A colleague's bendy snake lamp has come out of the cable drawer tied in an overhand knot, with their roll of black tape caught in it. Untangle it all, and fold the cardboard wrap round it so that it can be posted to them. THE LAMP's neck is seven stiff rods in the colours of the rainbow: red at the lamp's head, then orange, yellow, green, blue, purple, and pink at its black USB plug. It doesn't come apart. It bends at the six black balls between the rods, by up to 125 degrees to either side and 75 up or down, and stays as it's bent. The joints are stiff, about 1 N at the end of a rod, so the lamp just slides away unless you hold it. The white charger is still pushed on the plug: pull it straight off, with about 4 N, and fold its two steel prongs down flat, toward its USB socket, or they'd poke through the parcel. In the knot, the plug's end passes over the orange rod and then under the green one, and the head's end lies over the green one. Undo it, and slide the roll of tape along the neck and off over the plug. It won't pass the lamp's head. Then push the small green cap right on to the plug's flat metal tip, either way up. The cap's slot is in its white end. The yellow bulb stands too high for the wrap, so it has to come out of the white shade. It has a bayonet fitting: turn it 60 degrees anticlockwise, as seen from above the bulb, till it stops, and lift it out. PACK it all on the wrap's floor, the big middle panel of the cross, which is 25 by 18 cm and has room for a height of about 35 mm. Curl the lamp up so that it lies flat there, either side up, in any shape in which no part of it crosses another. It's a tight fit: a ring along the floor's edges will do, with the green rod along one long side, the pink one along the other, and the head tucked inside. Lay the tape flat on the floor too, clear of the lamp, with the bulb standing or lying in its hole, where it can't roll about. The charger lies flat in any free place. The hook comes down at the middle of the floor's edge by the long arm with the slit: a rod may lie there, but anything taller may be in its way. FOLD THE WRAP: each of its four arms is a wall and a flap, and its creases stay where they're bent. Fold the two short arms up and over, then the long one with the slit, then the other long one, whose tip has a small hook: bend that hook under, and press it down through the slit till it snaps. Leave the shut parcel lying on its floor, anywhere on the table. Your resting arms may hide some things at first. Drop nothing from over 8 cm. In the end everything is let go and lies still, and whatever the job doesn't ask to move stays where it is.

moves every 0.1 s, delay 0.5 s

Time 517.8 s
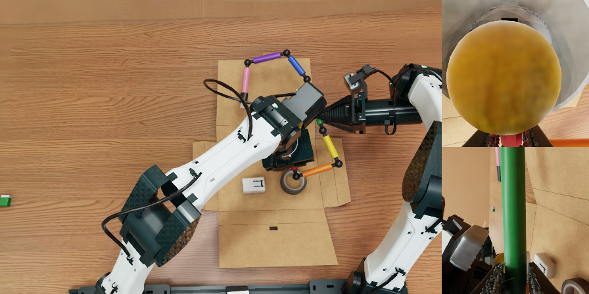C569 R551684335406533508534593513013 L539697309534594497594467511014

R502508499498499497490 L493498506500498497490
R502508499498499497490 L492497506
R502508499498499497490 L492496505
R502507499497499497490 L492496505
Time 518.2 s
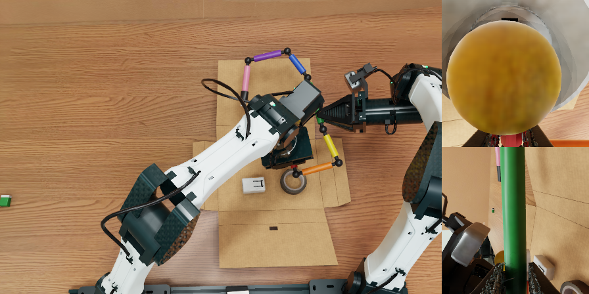C569 R551684336406533509534593515013 L539697310536593498593465513014

R502507498497499497490 L492495505
R502507499498499497490 L491495505
R502507499498499497490 L491495505
R502507499497499497490 L491495505
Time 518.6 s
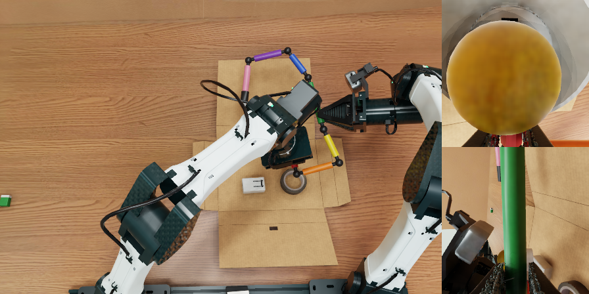C569 R551684336406533509534592516013 L540698310537593497592463513014

R502507499497499497490 L492495505
R502507499498499497490 L492495505
R502507499498499497490 L492494505
R502507499497499497490 L492495505
R502507499497499497490 L492495505
R502507499498499497490 L492494505
R502507499498499497490 L492495505
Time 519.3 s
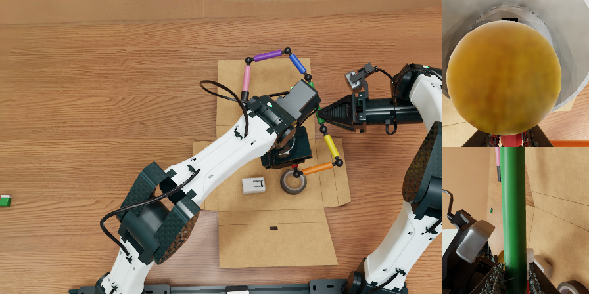C569 R551684336406533509534592516013 L540699310538592497592462513014

R502507499497499497490 L492495505
R502507499497499497490 L492494505
R502507499498499497490 L492495505
R502507499498499497490 L492495505
R502507499497499497490 L492494505
R502507499497499497490 L492495505
R502507499498499497490 L492494505
R502507499498499497490 L492494505
R502507499497499497490 L492494505
R502507499497499497490 L492494505
R502507499498499497490 L492495505
R502507499498499497490 L493494504
R502507498497499497490 L495494502
R502508498497499497490 L496494501
R502508498497499497490 L497494501
R502508498497499497490 L497494501
R502508498497499497490 L497494501
